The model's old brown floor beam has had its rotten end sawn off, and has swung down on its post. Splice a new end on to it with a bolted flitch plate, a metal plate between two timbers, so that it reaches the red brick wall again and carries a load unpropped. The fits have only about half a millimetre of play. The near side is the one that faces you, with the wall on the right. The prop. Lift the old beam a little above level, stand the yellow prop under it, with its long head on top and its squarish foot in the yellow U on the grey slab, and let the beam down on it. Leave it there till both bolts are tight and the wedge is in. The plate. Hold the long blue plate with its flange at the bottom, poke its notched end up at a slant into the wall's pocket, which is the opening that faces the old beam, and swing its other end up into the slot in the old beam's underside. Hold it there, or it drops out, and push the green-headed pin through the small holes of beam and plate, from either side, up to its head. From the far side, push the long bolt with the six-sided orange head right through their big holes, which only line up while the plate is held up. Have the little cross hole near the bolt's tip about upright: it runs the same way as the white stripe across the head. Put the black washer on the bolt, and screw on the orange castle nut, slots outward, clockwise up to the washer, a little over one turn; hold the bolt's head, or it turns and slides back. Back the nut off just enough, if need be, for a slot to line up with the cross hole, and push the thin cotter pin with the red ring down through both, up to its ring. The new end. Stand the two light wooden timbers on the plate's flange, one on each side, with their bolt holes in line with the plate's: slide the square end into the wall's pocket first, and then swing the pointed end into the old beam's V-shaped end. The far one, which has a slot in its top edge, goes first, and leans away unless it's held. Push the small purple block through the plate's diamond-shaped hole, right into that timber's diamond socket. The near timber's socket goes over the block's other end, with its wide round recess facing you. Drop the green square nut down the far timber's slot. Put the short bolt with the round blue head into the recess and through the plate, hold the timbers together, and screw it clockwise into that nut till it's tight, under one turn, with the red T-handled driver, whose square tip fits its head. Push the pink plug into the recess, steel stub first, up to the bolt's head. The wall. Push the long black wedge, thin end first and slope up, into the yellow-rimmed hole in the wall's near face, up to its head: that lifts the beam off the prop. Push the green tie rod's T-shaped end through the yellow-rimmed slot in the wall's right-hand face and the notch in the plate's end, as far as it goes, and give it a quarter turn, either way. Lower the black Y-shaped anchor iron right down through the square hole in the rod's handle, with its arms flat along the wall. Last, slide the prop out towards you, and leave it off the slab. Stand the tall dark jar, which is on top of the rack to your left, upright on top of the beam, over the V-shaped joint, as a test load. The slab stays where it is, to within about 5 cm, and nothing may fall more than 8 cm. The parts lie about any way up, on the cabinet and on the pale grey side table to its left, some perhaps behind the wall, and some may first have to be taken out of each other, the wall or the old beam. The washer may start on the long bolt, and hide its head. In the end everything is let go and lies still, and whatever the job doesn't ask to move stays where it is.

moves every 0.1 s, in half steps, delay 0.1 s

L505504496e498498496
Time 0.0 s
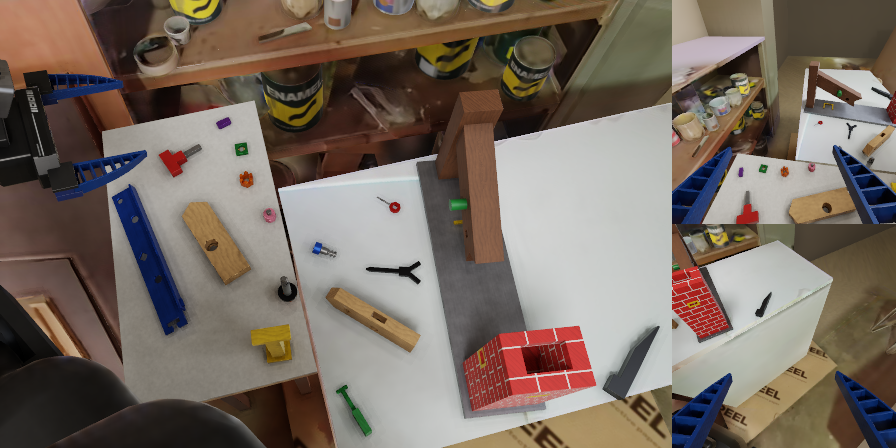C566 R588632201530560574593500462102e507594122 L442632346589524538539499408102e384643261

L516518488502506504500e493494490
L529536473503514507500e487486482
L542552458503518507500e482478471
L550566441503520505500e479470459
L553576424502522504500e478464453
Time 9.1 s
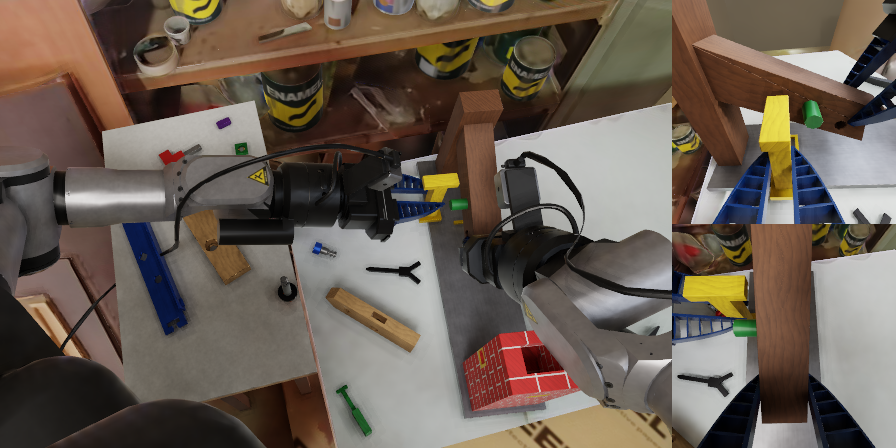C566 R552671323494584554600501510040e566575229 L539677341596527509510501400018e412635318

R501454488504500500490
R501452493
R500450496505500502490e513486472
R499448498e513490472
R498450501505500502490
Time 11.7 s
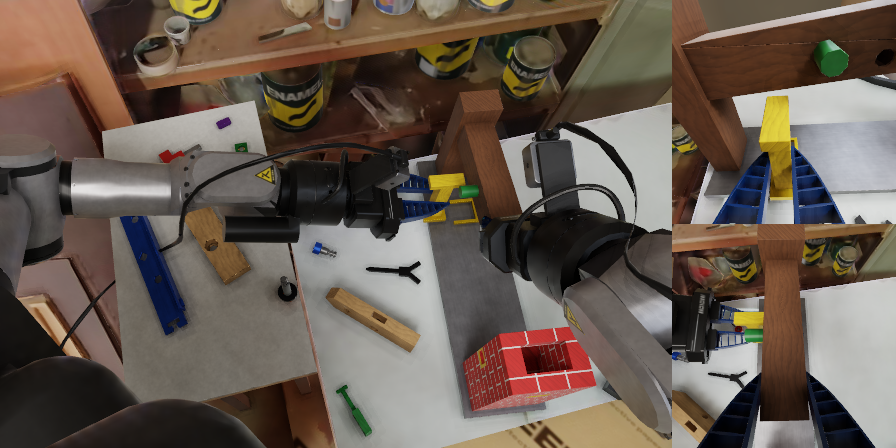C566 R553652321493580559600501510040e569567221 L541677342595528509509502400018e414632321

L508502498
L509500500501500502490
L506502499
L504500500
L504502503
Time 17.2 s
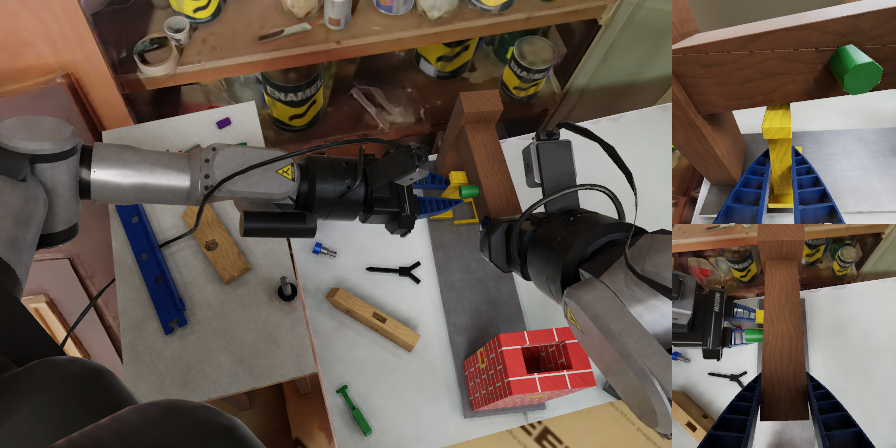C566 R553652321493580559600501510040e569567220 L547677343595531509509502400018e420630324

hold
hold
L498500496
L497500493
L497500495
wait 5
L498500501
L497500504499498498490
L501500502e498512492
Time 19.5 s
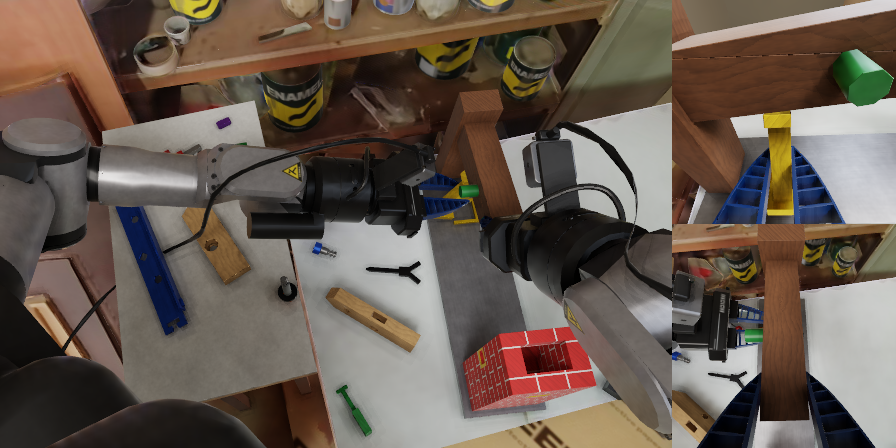C566 R553651321493580559600501510040e569567220 L548677343595530510510501400018e422630324

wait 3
L499500498
L497500495501502502490
L498500496
hold
hold
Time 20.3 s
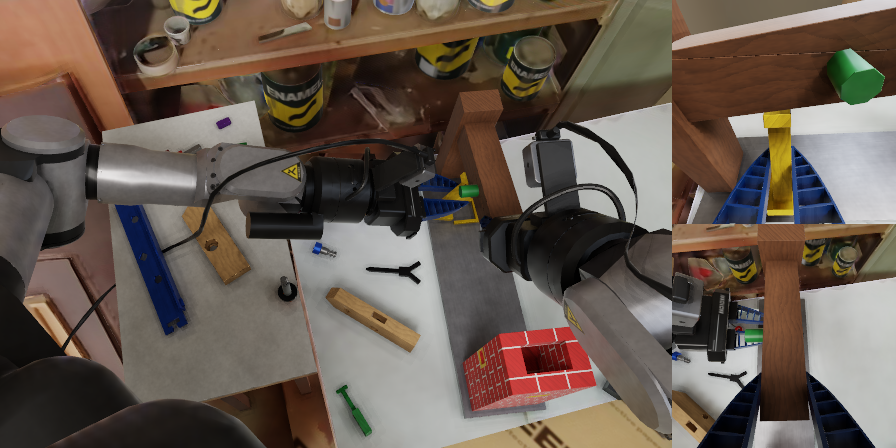C566 R553651321493580559600501510040e569567220 L548677342595531509509501400018e422630324

hold
L499498503
hold
L503498501
L506498499
L509498500
L509498500
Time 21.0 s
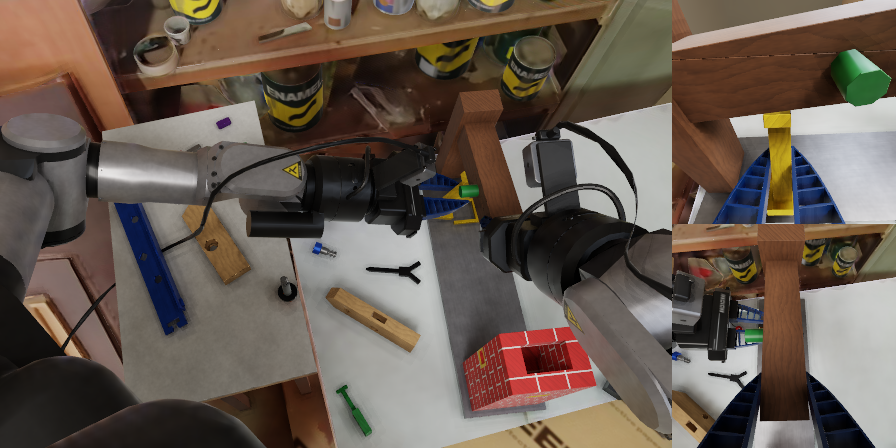C566 R553651321493580559600501510040e569566220 L549677343595531509509501400018e422629325

L500500500
L500500500
hold
hold
hold
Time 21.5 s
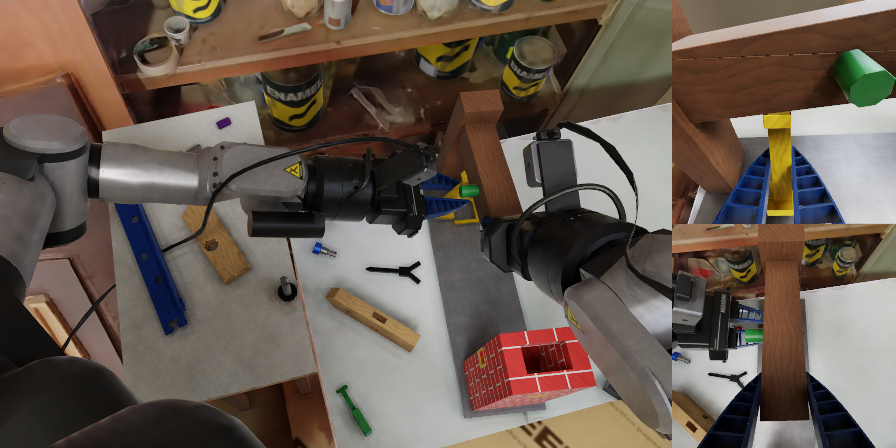C566 R553651322493580559600501510040e569566220 L549677343595531509509501400018e422630325

L498500496
L496498495
L496498497
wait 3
L501500502
L502502504
L504502503
L507500501
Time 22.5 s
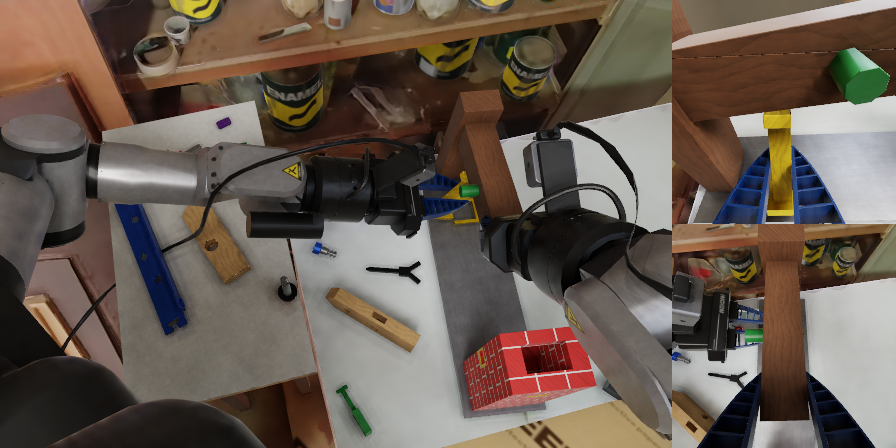C566 R553651322493580559600501510040e569566220 L548677343595531509509501400018e422630325

L509500500
L509500500
L500500500
hold
hold
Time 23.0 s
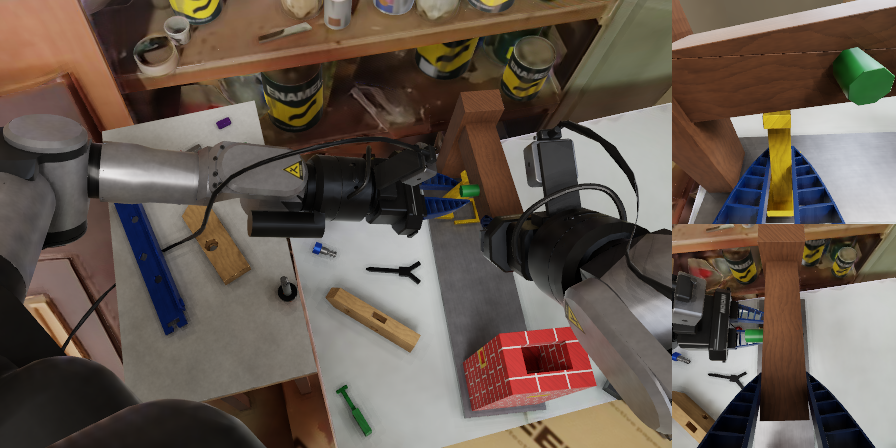C566 R553651322493580560600501510040e569566220 L549678343595531509509501400018e422630325

hold
hold
L499500498
L496500497
L496500497
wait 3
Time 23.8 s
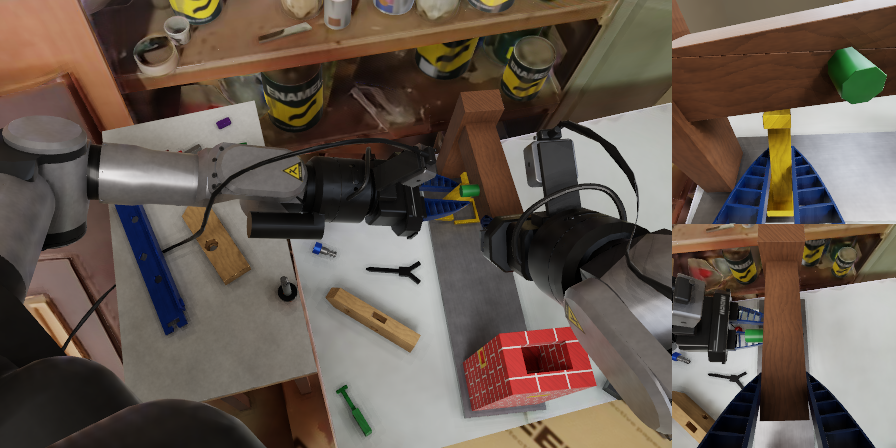C566 R553651322493580560600501510040e569566220 L548678343595531509509501400018e422630324

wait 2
L501498502
L504498500
L507498501
L509498500
L511500499
L513498498
L500500500
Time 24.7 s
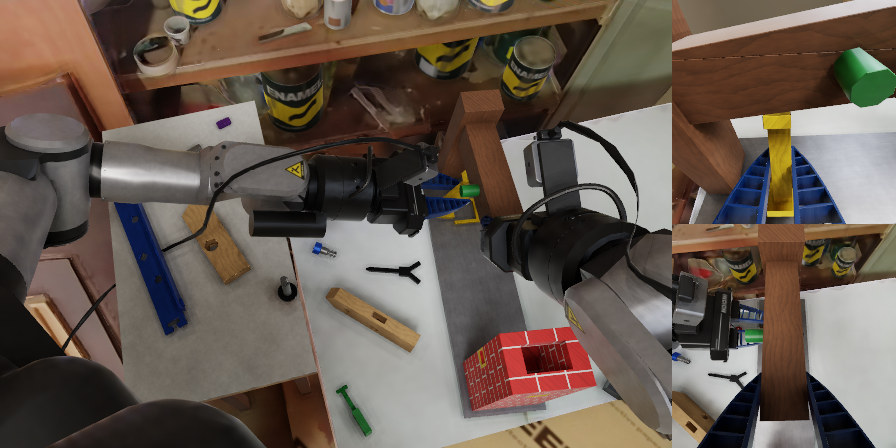C566 R553651322493580560600501510040e569566220 L549678343595531509509502400018e423630325

L500500500
hold
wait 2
L500500496
L498498492
L497498493
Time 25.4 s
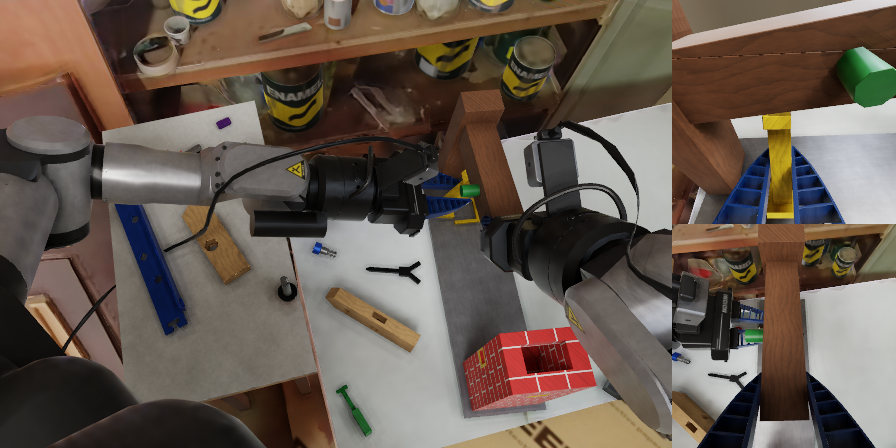C566 R553651322493580560600501510040e569566220 L549678342595531509509501400018e423630324

hold
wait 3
L501500502
L502500504
L504500505
L507498501
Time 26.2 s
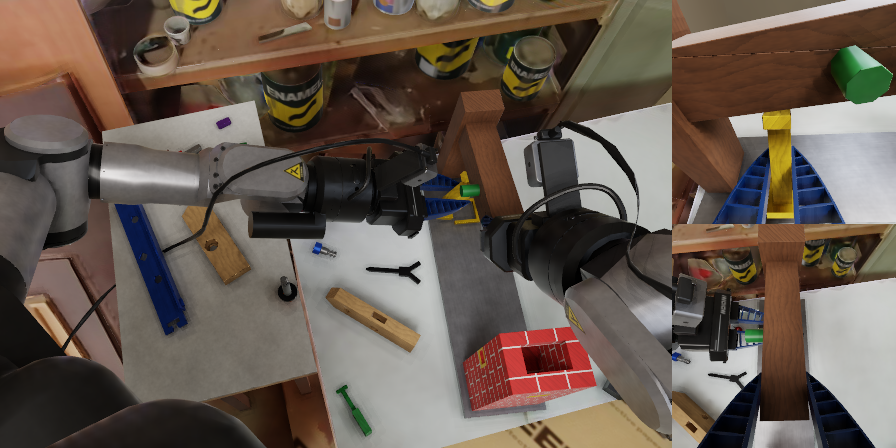C566 R553651322493580560600501510040e569566220 L549678343595531509509502400018e423630325

L508498498
L510498498
L513498498
L500500500
L500500500
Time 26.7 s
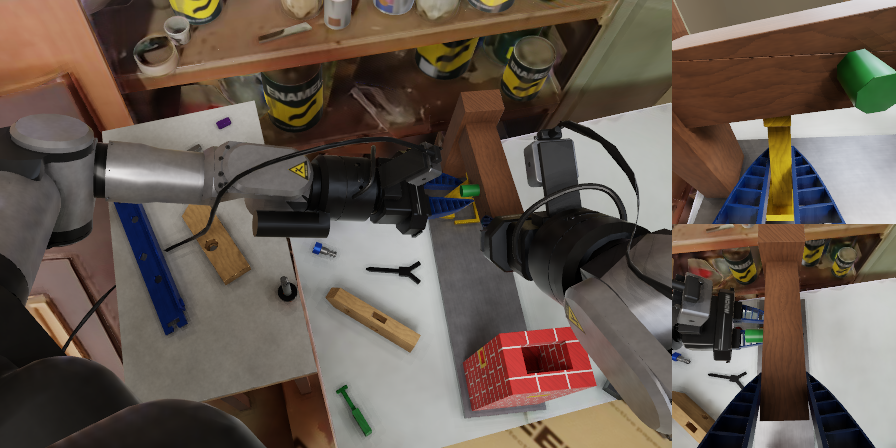C566 R553651322493580560600501510040e569566220 L550678343595531509509501400018e424630325

hold
hold
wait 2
L490500498
L476500496
L460494495
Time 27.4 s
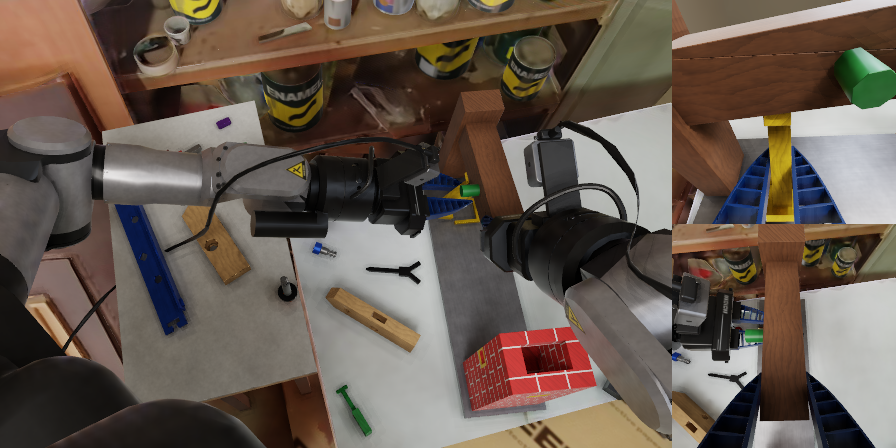C566 R553651322493580560600501510040e569566220 L548678343595531509509501400018e421630324

L451488494
L449484495
L449482495
L474478497
L498478501
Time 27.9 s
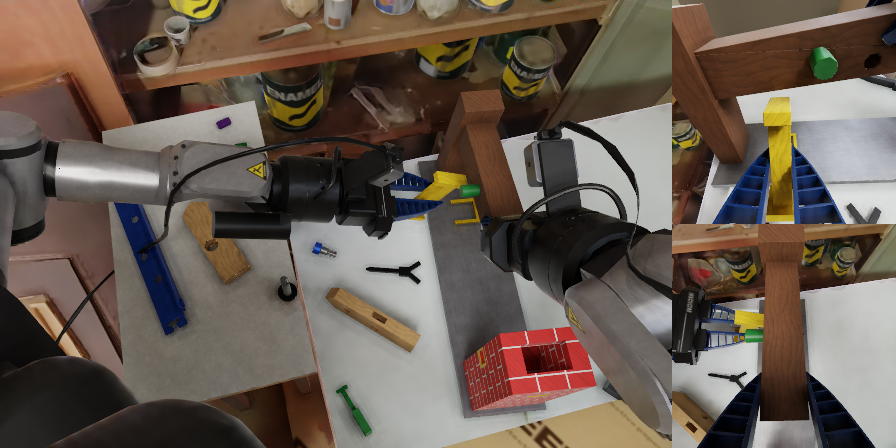C566 R553651322493580560600501510040e569566220 L537674341595531509509501400018e412626324

L507484501
L503494501
hold
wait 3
L503498501
L505500502
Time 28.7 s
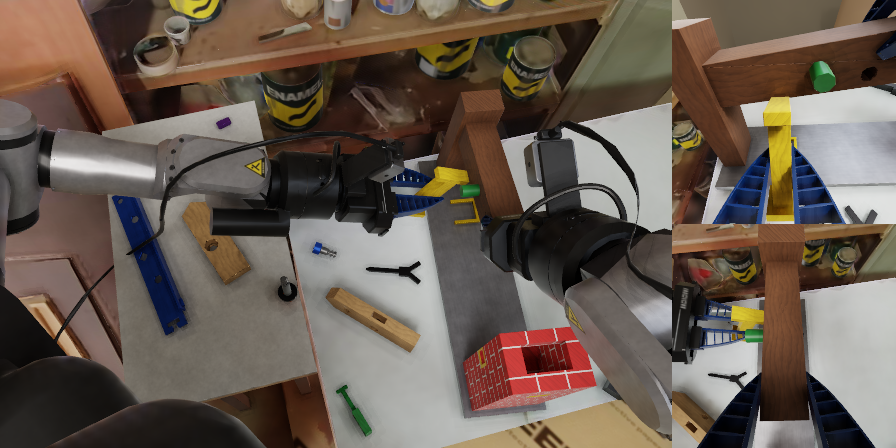C566 R553651322493580560600501510040e569566220 L538672341595531509509501400018e412624326

L508500503
L510500502
L510498502
L512498501
L512496501
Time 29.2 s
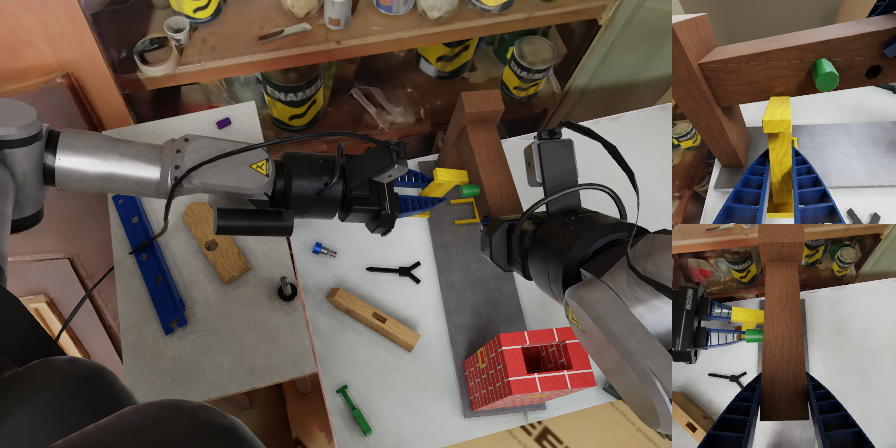C566 R553651322493580560600501510040e569566220 L539673341594532509509501400018e413624326

L512496501
L512494501
L512494503
L514494502
L512492501
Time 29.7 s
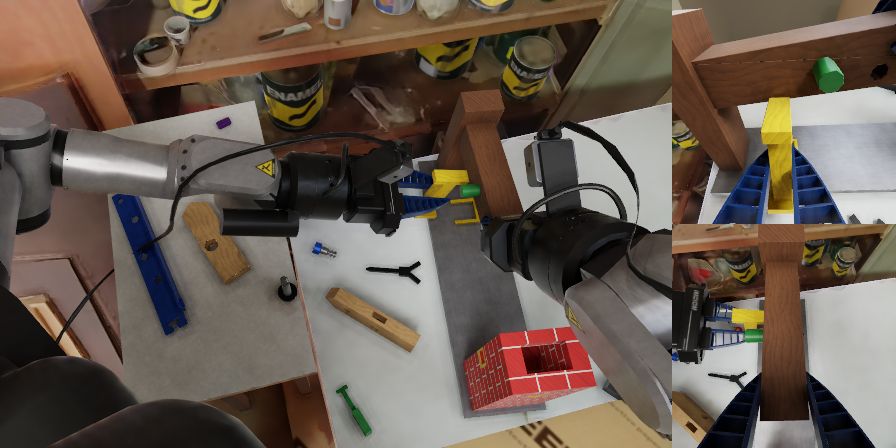C566 R553651322493580560600501510040e569566220 L541674341594532509509501400018e415624326

L512492501
L514492502
L516492501
L514492502
L509492500
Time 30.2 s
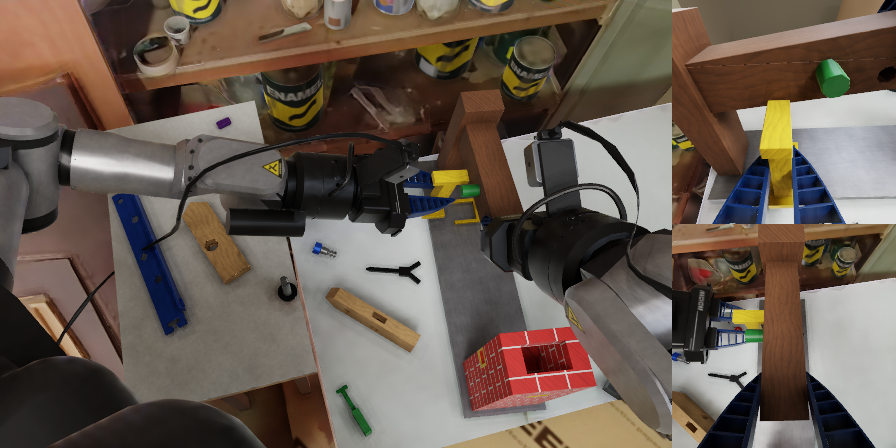C566 R553651322493580560600501510040e569566220 L543674342594532509509501400018e416625326

L504492500
L504492500
L504492500
L504492500
L504492500
L504492500
L504492500
L500498500498500496490
L495502498496500495490
L493516499
L496526500
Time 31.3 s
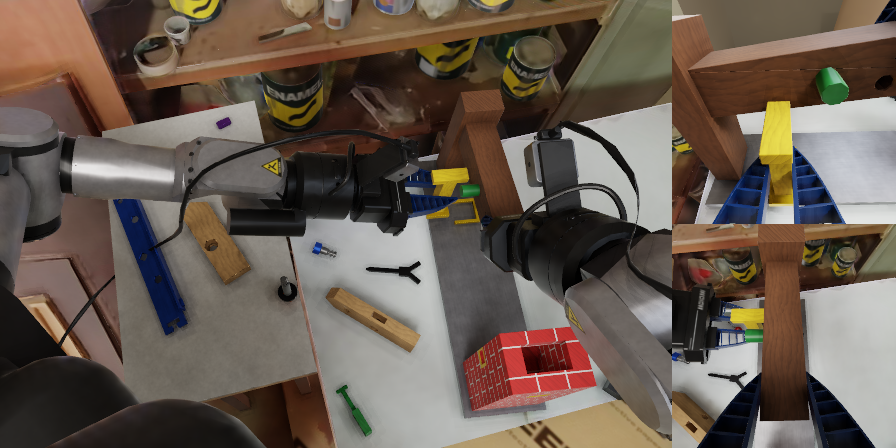C566 R553651322493580560600501510040e569566220 L543674342595529508509499400018e416628325

L503520501
L507514501
L509508500
L513504498
L506504499
